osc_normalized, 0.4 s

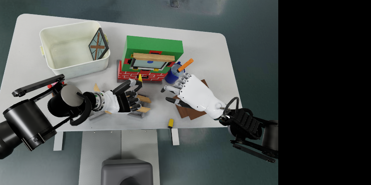R 356 -13 263, -7 74 -67, 36 64 68, 33, tips -65 120 176, -73 173 192, -67 123 143, -86 121 132, -107 126 124. L 399 61 233, 69 -71 12, -9 -25 -96, 16, tips 31 117 190, 33 171 200, 40 128 150, 61 130 141, 82 136 135. Camera 195 170 748, 31 -19 -93, 0 -98 20

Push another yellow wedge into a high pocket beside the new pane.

[0.000, 0.000, 0.000, 0.000, 0.000, 0.000, 0.14, 0.000, 0.000, 0.000, 0.000, 0.000, 0.000, 0.000, 0.000, 0.000, 0.000, 0.000, 0.000, 0.000, 0.000, 0.000, 0.137, 0.099, -0.037, 0.261, -0.123, 0.045, 1.00, 0.000, 0.000, 0.000, 0.000, 0.000, 0.000, 0.000, 0.000, 0.000, 0.000, 0.000, 0.000, 0.000, 0.000, 0.000]
